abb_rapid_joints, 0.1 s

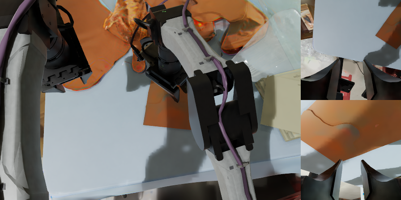R joints 20 138 124 -75 -1 -31, 419 -15 56, 0 2 -100, 77 -64 -1, 34. L joints 8 90 104 -79 -6 -16, 310 205 275, 40 16 -90, 43 -90 3, 41. Camera 2 6 721, 51 8 -86, 4 -100 -7
T_ROB_R: MoveAbsJ [19.9,138.2,123.6,-75.1,-1.1,-30.6], vmax, fine, tool0;
T_ROB_R: g_MoveTo 34.3;
T_ROB_L: MoveAbsJ [8.4,89.6,103.6,-78.7,-5.9,-15.8], vmax, fine, tool0;
T_ROB_L: g_MoveTo 40.5;

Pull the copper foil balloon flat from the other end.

T_ROB_R: MoveAbsJ [20.7,140.2,124.3,-74.8,-0.3,-31.2], vmax, fine, tool0;
T_ROB_R: g_MoveTo 33.6;
T_ROB_L: MoveAbsJ [8.7,87.2,103.0,-79.3,-7.2,-14.5], vmax, fine, tool0;
T_ROB_L: g_MoveTo 40.2;
